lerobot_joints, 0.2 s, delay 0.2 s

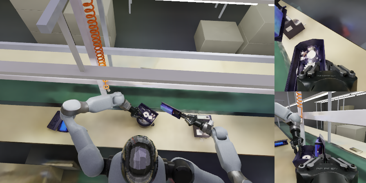R joints -120 18 67 104 65 5 -52, 412 -301 298, 55 81 -22, 82 -57 -3, 5. L joints -26 -50 89 -91 -40 -16 43, 412 -37 165, -20 -71 -67, -78 53 -33, 21. Camera -87 14 1412, 52 1 -86, 5 -100 2
{"right_j1.pos": -120.2, "right_j2.pos": 17.6, "right_j3.pos": 67.4, "right_j4.pos": 103.8, "right_j5.pos": 65.0, "right_j6.pos": 5.4, "right_j7.pos": -52.3, "right_grip.pos": 5, "left_j1.pos": -25.6, "left_j2.pos": -50.5, "left_j3.pos": 89.2, "left_j4.pos": -91.2, "left_j5.pos": -40.3, "left_j6.pos": -16.1, "left_j7.pos": 43.1, "left_grip.pos": 21}

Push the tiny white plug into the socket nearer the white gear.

{"right_j1.pos": -118.9, "right_j2.pos": 13.2, "right_j3.pos": 62.7, "right_j4.pos": 104.3, "right_j5.pos": 68.4, "right_j6.pos": 6.1, "right_j7.pos": -48.2, "right_grip.pos": 0, "left_j1.pos": -27.7, "left_j2.pos": -46.0, "left_j3.pos": 87.2, "left_j4.pos": -96.0, "left_j5.pos": -44.7, "left_j6.pos": -10.3, "left_j7.pos": 45.3, "left_grip.pos": 13}
